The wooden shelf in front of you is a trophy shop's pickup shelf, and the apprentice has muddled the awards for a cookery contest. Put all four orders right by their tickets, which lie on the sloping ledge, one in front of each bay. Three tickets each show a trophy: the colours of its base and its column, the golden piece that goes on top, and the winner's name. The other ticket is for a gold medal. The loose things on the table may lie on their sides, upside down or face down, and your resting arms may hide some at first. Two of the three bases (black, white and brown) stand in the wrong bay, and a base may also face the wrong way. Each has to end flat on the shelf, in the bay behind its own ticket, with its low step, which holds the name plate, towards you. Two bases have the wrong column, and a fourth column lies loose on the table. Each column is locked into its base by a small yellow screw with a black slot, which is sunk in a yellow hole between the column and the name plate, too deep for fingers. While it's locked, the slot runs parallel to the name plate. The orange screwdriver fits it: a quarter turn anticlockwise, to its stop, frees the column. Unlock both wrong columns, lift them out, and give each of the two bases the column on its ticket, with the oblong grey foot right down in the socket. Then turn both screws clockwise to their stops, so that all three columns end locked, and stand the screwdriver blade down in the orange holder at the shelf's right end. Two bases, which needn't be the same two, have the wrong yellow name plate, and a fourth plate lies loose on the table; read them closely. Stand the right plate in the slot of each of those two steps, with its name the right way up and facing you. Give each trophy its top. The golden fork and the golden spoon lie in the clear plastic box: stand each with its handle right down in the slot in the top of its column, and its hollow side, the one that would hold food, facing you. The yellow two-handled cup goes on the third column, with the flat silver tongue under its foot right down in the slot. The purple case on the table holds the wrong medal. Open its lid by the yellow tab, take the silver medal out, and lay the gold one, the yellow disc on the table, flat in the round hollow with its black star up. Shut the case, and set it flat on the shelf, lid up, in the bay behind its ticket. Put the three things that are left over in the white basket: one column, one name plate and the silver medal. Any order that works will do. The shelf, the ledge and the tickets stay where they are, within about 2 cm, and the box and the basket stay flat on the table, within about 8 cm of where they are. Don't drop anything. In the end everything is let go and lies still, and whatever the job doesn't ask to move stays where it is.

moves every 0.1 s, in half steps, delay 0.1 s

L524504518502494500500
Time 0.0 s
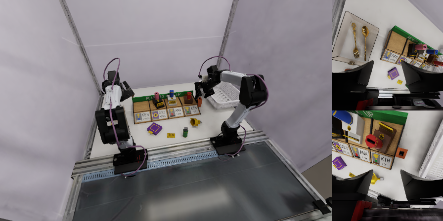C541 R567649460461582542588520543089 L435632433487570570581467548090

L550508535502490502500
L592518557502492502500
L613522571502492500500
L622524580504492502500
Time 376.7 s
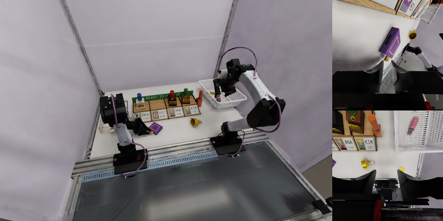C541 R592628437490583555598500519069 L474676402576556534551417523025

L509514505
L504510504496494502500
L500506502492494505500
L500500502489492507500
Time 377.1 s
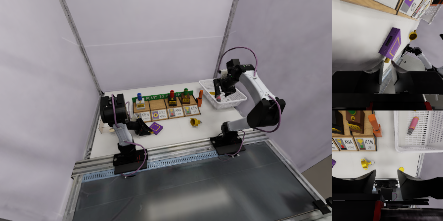C541 R592628437490583555598500519069 L475677402575556534551417524025

L498496502487492509500
L498488504487490511500
L497484508485490513500
L495480511483486516500
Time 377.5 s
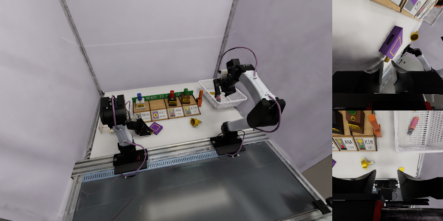C541 R592628437490583555598500519069 L476677401573560532553420529025

L495478511478484518500
L497470514474480521500
L500464518468478525500
L502458524467476527500
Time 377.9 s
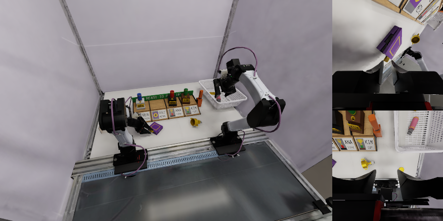C541 R592628437490583555598500519069 L476674402567569529557428539025

L503458528465474530500
L505462528465474530500
L505466528467472529500
L505474528467472529500
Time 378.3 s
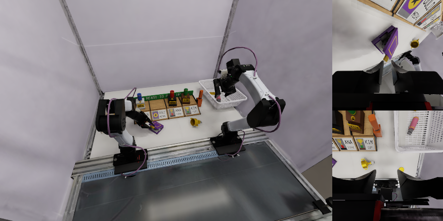C541 R592628437490583555598500519069 L479667406556580522563441551025

L505480528467472529500
L505482532469474529500
L507484533470474527500
L507486533472476527500
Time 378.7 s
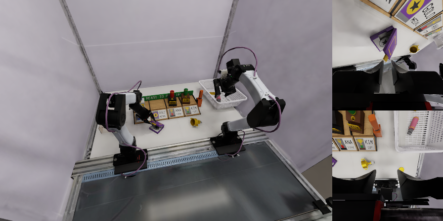C541 R592628437490583555598500519069 L481663410545588512565458563025

L507490533472476527500
L507492533475476529500
L507494529475478529500
L507496525475478529500
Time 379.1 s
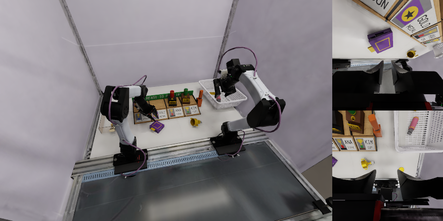C541 R592628437490583555598500519069 L485660416535594503564474573025

L506500523472478527500
L504502524472478527500
L504504522473480529500
L506506520475480529500
